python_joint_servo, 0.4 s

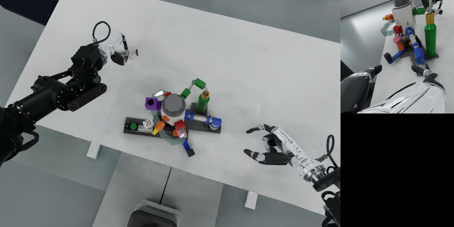R joints 65 -45 -23 69 -21 13 27, 407 -170 129, -19 92 -33, 95 9 -28, 51, tips -1 93 197, -1 172 206, -11 117 143, -31 122 144, -48 129 144. L joints -56 18 -19 -43 81 3 29, 573 282 49, 30 -35 -89, 91 39 16, 21, tips 26 105 197, 28 158 206, 31 119 145, 50 121 142, 66 128 140. Camera 241 -21 760, 25 12 -96, 36 -93 -2
right.servo_j([1.139, -0.783, -0.393, 1.201, -0.362, 0.227, 0.471])
right.gripper.move(0.051)
right.move_thumb(-0.001, 0.093, 0.197)
right.move_index(-0.001, 0.172, 0.206)
right.move_middle(-0.011, 0.117, 0.143)
right.move_ring(-0.031, 0.122, 0.144)
right.move_little(-0.048, 0.129, 0.144)
left.servo_j([-0.980, 0.306, -0.337, -0.758, 1.405, 0.058, 0.505])
left.gripper.move(0.021)
left.move_thumb(0.026, 0.105, 0.197)
left.move_index(0.028, 0.158, 0.206)
left.move_middle(0.031, 0.119, 0.145)
left.move_ring(0.050, 0.121, 0.142)
left.move_little(0.066, 0.128, 0.140)

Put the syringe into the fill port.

right.gripper.move(0.054)
left.servo_j([-0.972, 0.343, -0.361, -0.822, 1.382, 0.059, 0.512])
left.gripper.move(0.000)
left.move_ring(0.049, 0.121, 0.142)
